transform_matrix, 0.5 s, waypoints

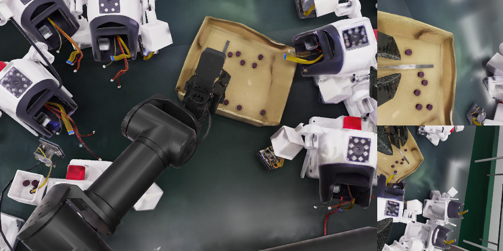R 378 -329 356, 78 22 -58, 28 -96 1, 95. L 507 -80 30, 62 -36 -70, -51 -86 -1, 24. Camera 169 44 996, 21 -4 -98, -16 -99 0
right matrix: 0.553 0.285 0.783 0.378 0.176 -0.958 0.224 -0.329 0.814 0.014 -0.580 0.356; gripper: 0.095
left matrix: 0.603 -0.506 0.617 0.507 -0.360 -0.863 -0.355 -0.080 0.712 -0.008 -0.702 0.030; gripper: 0.024

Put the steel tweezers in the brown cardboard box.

left matrix: 0.602 -0.506 0.618 0.461 -0.362 -0.862 -0.354 -0.054 0.712 -0.010 -0.702 0.125; gripper: 0.056
